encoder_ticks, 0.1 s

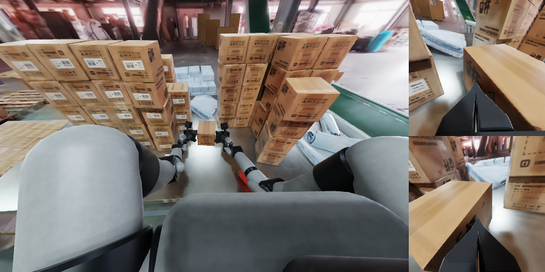R joints -3 -4 -10 -69 3 -2 -13, 671 -29 87, 89 41 -23, 38 -91 -13, 0. L joints -19 -5 14 -40 -7 -16 -42, 693 110 80, 79 -57 -22, -56 -82 14, 0. Torso joints 678. Base. Camera 62 62 654, 71 0 -70, -1 -100 -1
2011,2005,1932,1260,2080,2030,1900,0,1827,1989,2206,1595,1971,1866,1574,0,678,0,0,2048

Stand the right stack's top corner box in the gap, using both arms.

2014,2021,1934,1245,2089,2031,1883,1,1825,1985,2235,1595,1950,1870,1547,0,678,0,0,2048
